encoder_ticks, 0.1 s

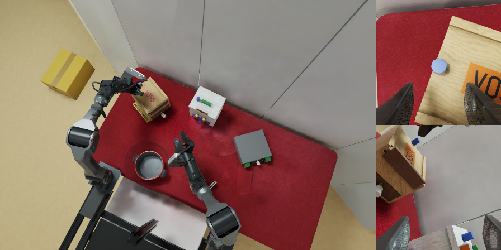R joints 53 102 -36 8 -55 -68, 302 42 217, 69 71 -9, 39 -27 88, 63. L joints 14 106 -78 -17 38 29, 460 364 173, 51 -4 -86, -11 -99 -2, 44. Camera 99 -110 1290, 24 13 -96, 42 -91 -1
2654,3203,1636,2136,1426,1271,63,2209,3250,1164,1858,2479,2379,44

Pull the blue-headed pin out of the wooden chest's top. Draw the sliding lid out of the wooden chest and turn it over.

2641,3258,1563,2070,1443,1259,61,2207,3253,1157,1848,2473,2380,44
